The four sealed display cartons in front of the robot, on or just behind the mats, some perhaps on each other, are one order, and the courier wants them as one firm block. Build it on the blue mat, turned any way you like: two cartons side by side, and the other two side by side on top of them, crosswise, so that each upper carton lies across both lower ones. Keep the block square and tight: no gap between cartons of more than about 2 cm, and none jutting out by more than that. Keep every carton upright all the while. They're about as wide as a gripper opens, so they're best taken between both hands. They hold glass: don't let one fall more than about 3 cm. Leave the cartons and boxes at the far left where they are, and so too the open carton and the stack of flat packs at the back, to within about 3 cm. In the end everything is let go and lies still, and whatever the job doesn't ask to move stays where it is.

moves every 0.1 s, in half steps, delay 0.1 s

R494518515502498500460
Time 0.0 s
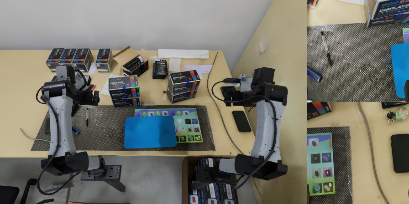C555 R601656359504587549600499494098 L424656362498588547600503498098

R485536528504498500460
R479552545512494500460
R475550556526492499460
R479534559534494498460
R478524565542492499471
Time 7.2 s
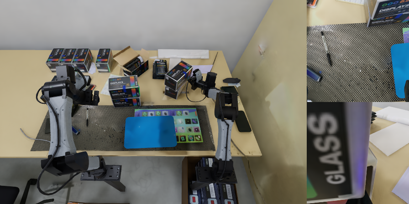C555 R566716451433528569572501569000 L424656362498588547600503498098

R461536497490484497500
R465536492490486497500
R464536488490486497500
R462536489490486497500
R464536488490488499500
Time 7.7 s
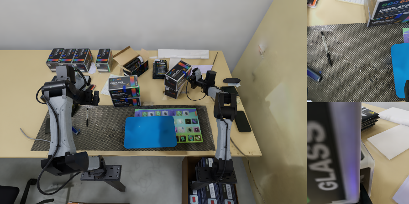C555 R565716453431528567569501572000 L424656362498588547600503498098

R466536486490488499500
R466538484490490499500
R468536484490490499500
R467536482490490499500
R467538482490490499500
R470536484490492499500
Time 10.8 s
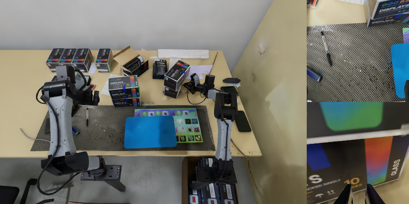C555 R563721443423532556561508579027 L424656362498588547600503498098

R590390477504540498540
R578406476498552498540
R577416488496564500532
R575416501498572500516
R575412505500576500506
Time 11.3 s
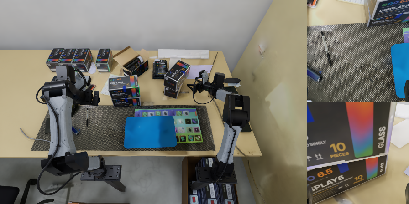C555 R570704433432533566572510569095 L424656362498588547600503498098

R565408504502578502500
R559404503502578502500
R553404501504580503500
R553406501502582504500
R544414500503584506500
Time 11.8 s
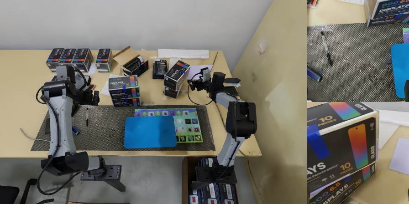C555 R569690427455535582589513544098 L424656362498588547600503498098

R542422499501586506500
R536436497499586508500
R532444498497588508500
R529448504499590508500
R526438511503592508500
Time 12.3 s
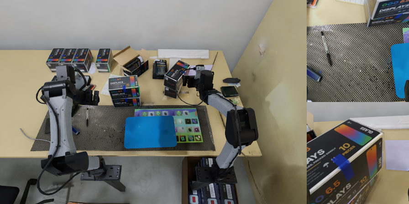C555 R559681424481537591598515515098 L424656362498588547600503498098

R523430521509592509500
R523446525509592509500
R522482531505592507500
R522508530501592506500
R541510521500578502500
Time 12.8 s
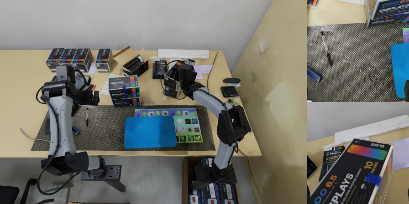C555 R545671426509535593596521482098 L424656362498588547600503498098

R546504516504570500500
R550500514506566499500
R541494519508562499500
R538500515506554497500
R535506508503546494500
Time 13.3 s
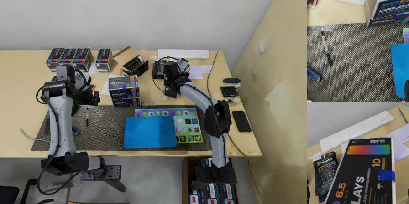C555 R539672430530537588588524460098 L424656362498588547600503498098

R543504507505540493500
R546502510505536491500
R544502511507534491500
R540498513507532491500
R536500512507530491500
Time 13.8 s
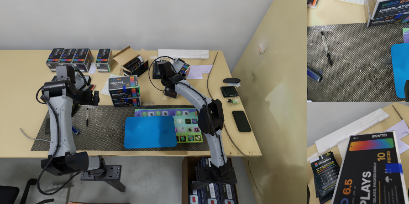C555 R536674431536539585585524453098 L424656362498588547600503498098

R538498511507530491500
R546496510507530491500
R549496508507528491500
R553496507507528491500
R553496507509528491500
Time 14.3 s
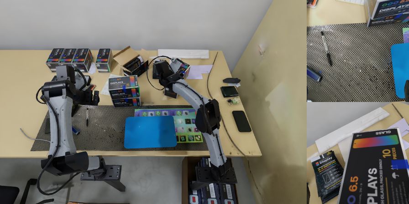C555 R534674431536539585584524452098 L424656362498588547600503498098

R553494507509528491500
R547494506507524491500
R541492505507520491500
R536490501505516493500
R528490500505512495500
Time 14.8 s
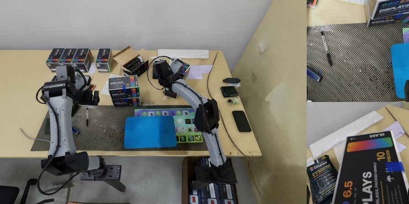C555 R537675432543537583582523447098 L424656362498588547600503498098

R516492500503508496500
R506494499
hold
hold
R494500501
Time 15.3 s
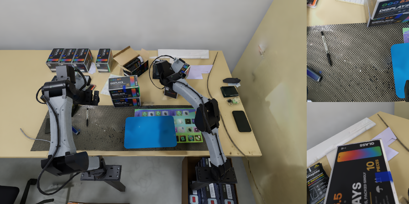C555 R540673432548534581579522443098 L424656362498588547600503498098

R494500501
R496500500
R496500500
R496500500
R496500500
R496500500
hold
R499520504496500499500 L510504513500504500500
R501540508492504497500 L520508528502508502500
R501550508489504495500 L525512539504518503500
R504554501487502494500 L530514549507524505500
R507538493489502495500 L529516551509532505500
R509520493494502497500 L533516554511540507500
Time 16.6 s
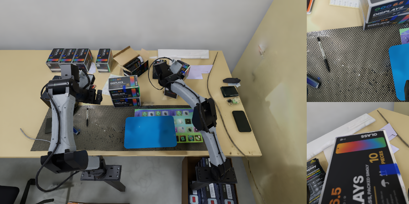C555 R539679434549535580580519443098 L428658366500588548599505491098

R509518493494502497500 L535514556513546504500
R509518493494502497500 L543514557515550504500
R509518493494502497500 L545512557516554502500
R509518493494502497500 L549512556516554502500
R509518493494502497500 L549512556516554500500
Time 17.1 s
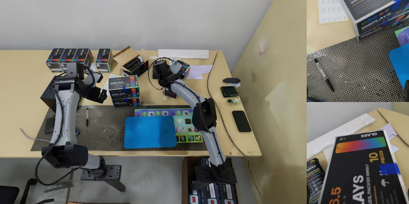C555 R539679434549536580580519443098 L432661374509585551594510468098

R509518493494502499500 L551512556516556500500
R500516498496502500500 L551514554516556498500
R489514505498500502500 L551512554516556498500
R481512512500498504500 L553510554518556496500
R474512517502498504500 L555506554520556496500
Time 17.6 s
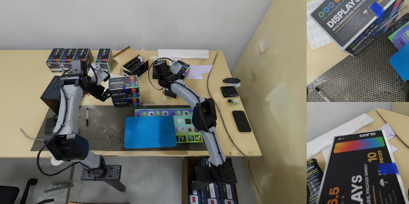C555 R540680434550536579579518442098 L438665383522583551581513443098

R474510517502496504500 L555498554521556493500
R474498515507496505500 L555492554523556493500
R476494515507494507500 L555488554523558491500
R476496515507494507500 L555490552523558491500
R474502515507494507500 L557492549521558489500
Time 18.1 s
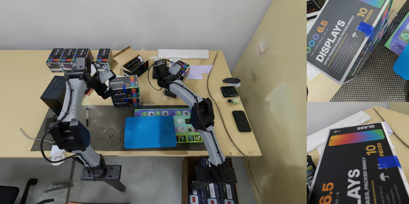C555 R540684434552536577579515440098 L443669392538579548562517423098

R472508518505494507500 L558494545521556489500
R474512517505494505500 L560496543519556488500
R474516517503494506500 L559498537517556488500
R472516516503494506500 L547496520511544489500
R475520513498494500500 L546500510506540487500
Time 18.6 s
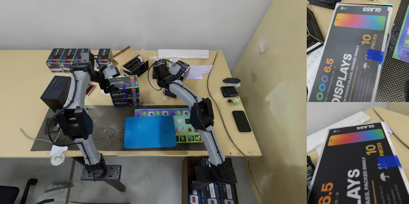C555 R540684435553536577578515439098 L449670402552573543538525411098

R477524511493494495500 L543498505502536488500
R479528509489494491500 L543498509502534488500
R479526509489494493500 L538502499499526488500
R481528506489492491500 L535506494497520488500
R481526506489492491500 L533502494497516488500
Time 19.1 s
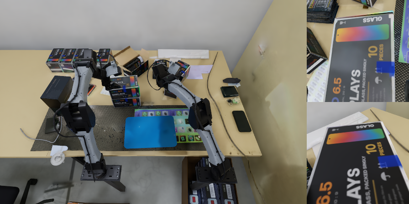C555 R539685435555536575578510438098 L452671407560571538525529407098

R483524506491492491500 L534500500497516488500
R485522508491494491500 L535502504495514491500
R485520508491494491500 L535506504495514491500
R485518508493494491500 L532506500495512491500
R485514508495494495500 L528504495493512489500
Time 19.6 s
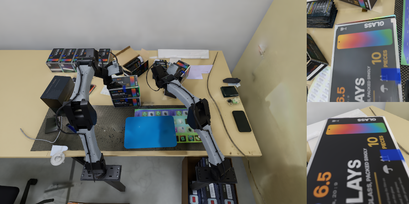C555 R539687434556537574579502439098 L454672409561570536521530407098

R485512508498494496500 L523502491493510489500
R485512508 L523500489495508489500
R485510508 L521502487493508491500
R485510508 L521502487493508491500
R487510508 L519502488493506493500
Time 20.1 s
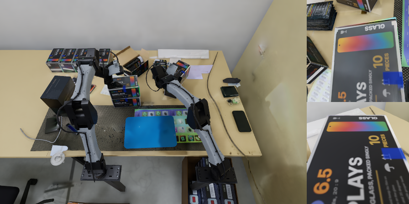C555 R539688434556537574580499440098 L455672410563569535519530406098

R489508509 L513502492495504495500
R491508509 L508500497
R491506507
R491506505
R493506505
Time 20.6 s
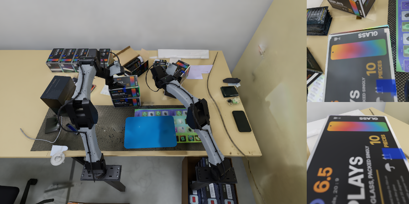C555 R538688435557535574580498440098 L458672408566568531518526405098

R495506505
R494506503
R494506503
R494506503
R494504503
R494506501
R494504501
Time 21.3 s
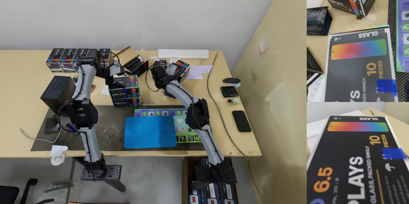C555 R538688435557535574580498440098 L458672408566568532518526405098

R496504500
R496504500
R496504500
R496504500
R496504500
R496504500
R498504500
R498504500
R498504500
R498504500
R498504500
hold
R498502500498500502460 L504516500494500501500
R498502500498500502460 L508534499490500499500
R498480500503500506460 L508546499486500500500
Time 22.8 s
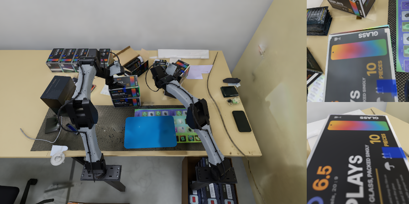C555 R538688436556536575580499440095 L458672408566568531518526405098

R500456498509500509460 L504554498484498500500
R500440498511500511460 L500546498486498500500
R500424498516500512490 L500536498488498500500
R500426498515500510490 L498522500492498499500
R498426496515500508490 L498518500494498501500
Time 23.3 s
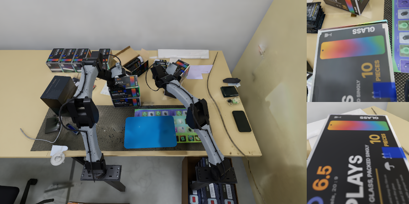C555 R538688436555537575580500440094 L459677408567569527517521404098

R500428496515502508490 L498514498
R499428494515502508490 L498514498
R499428494515502508490 L500514498
R499430494515502506490 L500512498
R494418467515502506490 L500510500
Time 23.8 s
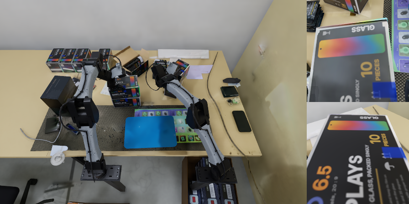C555 R538688436554538575581501441094 L459678408566570526518520404098

R490410439515504504490 L500504500
R492412437514504502490
R488410417512502500490
R490408406514502498490
R501404395516504498490
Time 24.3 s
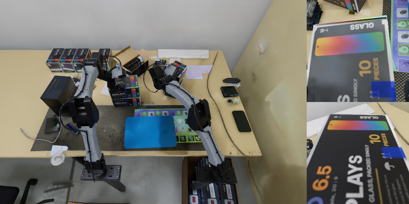C555 R533686429549541577583503445094 L458679408566570526518518403098

R512406420518506498490
R516406421520504498490 L499500508
R520406419522500495490 L498500514504500500500
R522406404522496495490 L499498520
R521406423522498495490 L498490518508500499500
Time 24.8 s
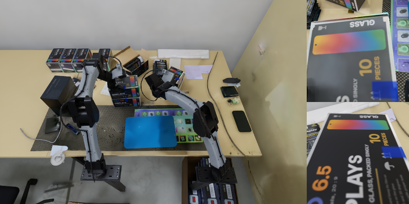C555 R528685414542544579588502452094 L458681408566571525518517403098

R515410428524496495490 L497480521510500499500
R513414428526494497490 L497480521510498499500
R516420415526492495490 L495480525510498499500
R518420431526496495490 L495480521510498499500
R514428434526494497490 L496480519510500499500
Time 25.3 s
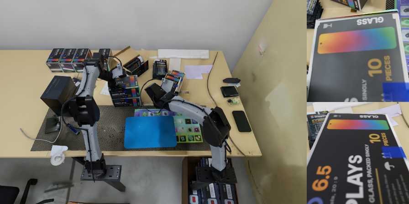C555 R524685398531546583593501464094 L458682411566571526518518403098

R514436434526494497490 L494482517510500499500
R515444424524492497490 L494484517510500499500
R517426443528498497490 L494484517510500499500
R518414451534500502490 L494486517508500499500
R523412455539500505490 L494490517508500499500
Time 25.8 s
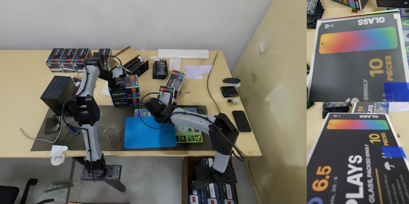C555 R518693382517552584598497481094 L458682411566570526519518403098

R525420444541500503490 L494492517506500499500
R527418460538504501490 L494492517508500501500
R518426464539502503490 L494494517506500501500
R518434466539502505490 L492496519508500501500
R519444455537500505490 L492500519506500501500
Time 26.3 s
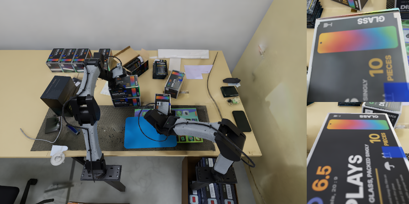C555 R515698370506552585600498494094 L458682412566571525519516403098

R521434471537504505490 L492498519508500501500
R515438474537504507490 L492498519508500501500
R515442476537504509490 L492498519508500501500
R514452466537502509490 L492500517508500501500
R515444478537506507490 L492498517508500501500
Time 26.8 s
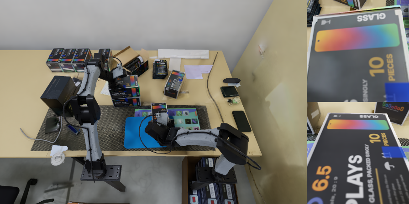C555 R512706358495552585600497507094 L459684412567571523519515403098

R514446486537512509490 L492502515504500500500
R516460486533514508490 L494504515500500500500
R520470485533516506490 L494504513
R523478489531520504490 L493504511498500500500
R526480497529522504490 L491502511
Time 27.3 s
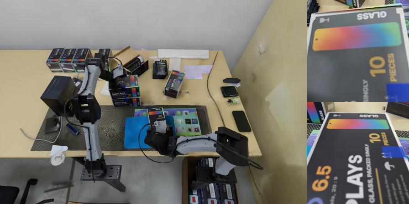C555 R509708350489548587599499514094 L459685412567571522519512403098

R529486502527522503490 L491502509498500500500
R529488504523520503490 L491500509498500500500
R531492506522518501490 L493500509
R531496504520516499490 L493496507500500500500
R531500504518514500490 L493494507500500500500
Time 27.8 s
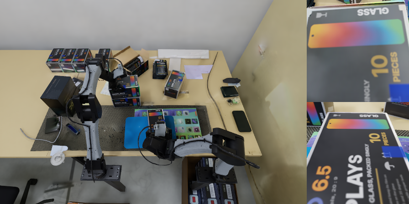C555 R508709348490544589599500510094 L459686412567572518519507402098

R531504504516514498490 L493494507
R531508504516514498490 L493494507500500498500
R531506504514512498490 L493494507
R531504506512512499490 L493492507
R531502506510512497490 L493492507
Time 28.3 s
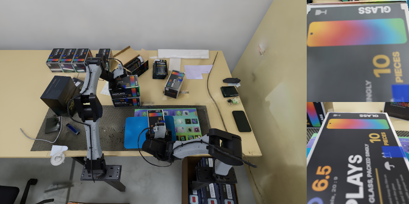C555 R508710347491541591600501509094 L459687412567572516519504402098

R531502506510512497490 L493490507
R531502506510512497490 L493490507
R531502506510510497490 L495490507
R531502506509510495490 L497490506
R529500506509508493490 L497492504
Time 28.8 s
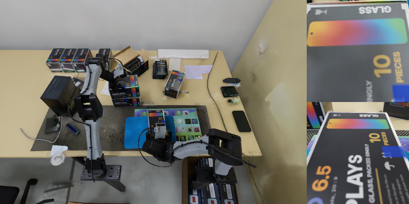C555 R508711347491540591600503508094 L459687412567572516519504402098

R525500505507508491490 L499492504
R523500505505506489490 L498492502
R523498505505506489490 L498492502
R523500505505506489490 L498492502
R521498505505506489490 L498492502
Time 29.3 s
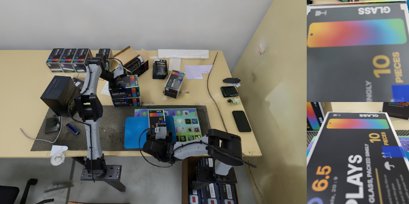C555 R509711347491538592600505508094 L459687412568572516518505402098

R519498504505504489490 L498494502
R515498504503504492490 L498494502
R508496503503502494490 L498494502
R502496504 L498494502
R498494502 L498496502
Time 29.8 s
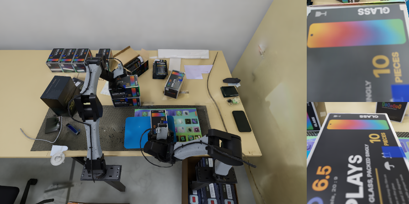C555 R512711347495537593600500505094 L459687413568572516518505402098

R494494503 L498496502
R494494503 L498496502
R494494503 L498496500
R494494501
R494494501
R494494503
R494494501
R494494501500500502514 L500498500500500502460
R494494501500500502506 L500498498500500502460
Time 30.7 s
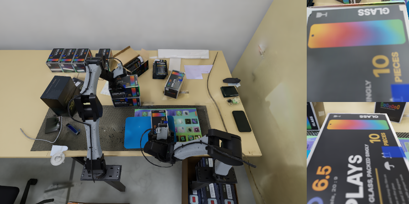C555 R512711347496537593600499505094 L459687413568571517518506402096

R494496501500500502505 L500498498500500502460
R492498501 L500498496500500502460
R492498501 L501498496498500500460
R492498501 L501498496500500500460
R494500501 L500474496506500501490
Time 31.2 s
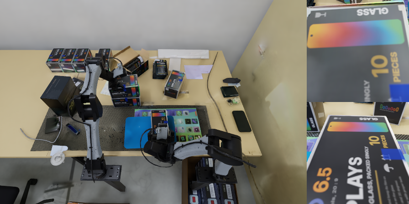C555 R512711348496536593600498505098 L458687413568571517518506402091

R494502499 L500450496514500502490
R494482497499498510500 L502434498518500502490
R494460499500498518500 L502420498522500501490
R494432499503498526500 L502422498522500501490
R494410497504498536500 L504424498522500499490
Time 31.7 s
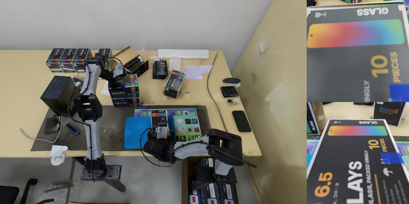C555 R512708348496535594600501504098 L458686413567572518518508402091

R493406493504496536500 L507426495520502496490
R493412493504496534500 L509428495517502494490
R497430508501496524500 L513430494517502492490
R501446524500496514500 L513430494517502492490
R506456546497494506500 L518424467515498492490
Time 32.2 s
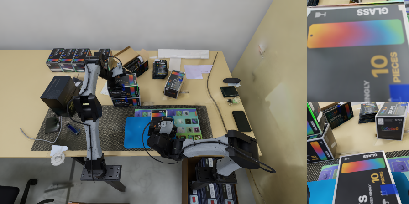C555 R513692350492529595598520502098 L457684414564574521519511402091

R503460556496488502500 L523424443511492493490
R498460563495484505500 L527444424505480491490
R492458564495482507500 L529468428499468492490
R481466543497478506500 L526496463497470492490
R479468545493480507500 L528512480497466494490
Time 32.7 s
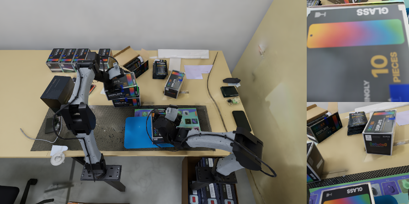C555 R520686365499530595598519495098 L458671398563571531529515406091

R482472551491482507500 L527520487500462496490
R481474545491484507500 L519524492498466498490
R486490548486486502500 L520512483500462498490
R488510550479486497500 L522502485506458497490
R485518542479486497500 L517508492506464499490
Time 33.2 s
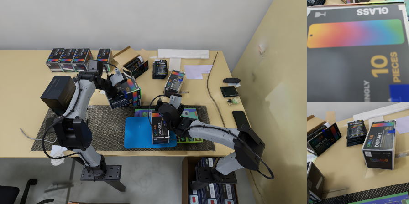C555 R524678377500531595597524492098 L461672388557572540548511413091

R490524548477488497500 L521510487504460498490
R490528550475488497500 L519512494506456497490
R485526542478486499500 L514518502506460499490
R492530547478488501500 L516518498504456500490
R490534552476488501500 L516516500508450499490
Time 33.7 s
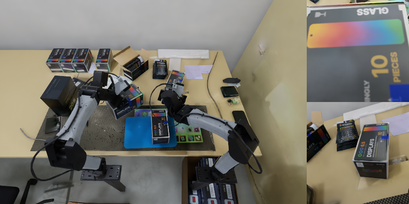C555 R529678390506538592596522485098 L466673376548573548564507424091

R485532544478488503500 L511516511510456499490
R488536550478490503500 L515518506510452499490
R490540550476490505500 L513518510512446499490
R485536542478490505500 L510518519514452500490
R490542548479492507500 L514520514514450498490
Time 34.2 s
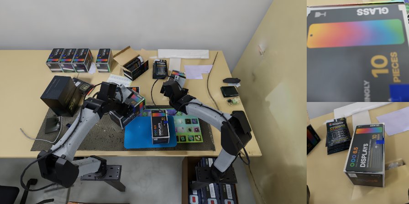C555 R534679403511545588595520478098 L470677366538576553578505438091

R490546550477492507500 L513522521518442498490
R485542542479492509500 L511516527520448499490
R490548548479494511500 L513522525520444498490
R490552550477494511500 L512524529522438497490
R483548542479494511500 L506518535524444499490
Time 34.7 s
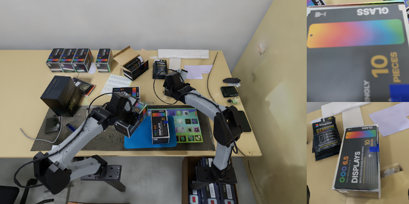C555 R538683415515552584594519471098 L474684358527578557589503454091

R488554546479494511500 L510524533524442497490
R488560548477496513500 L508528535524436497490
R483554540479494513500 L509524539526442499490
R487560544479496513500 L512540535524440499490
R488566546477496513500 L510552535524434501490
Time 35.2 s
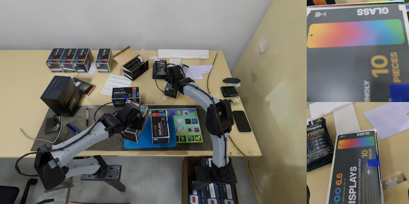C555 R543688427519558579592519465098 L478691354516578561596501474091

R481556539479494513500 L507544537525442503490
R479556529481492512500 L506548535525450505490
R478554517483490510500 L504544536527456505490
R472546518485490510500 L504544536529460506490
R470544516487490510500 L506544532527466509490
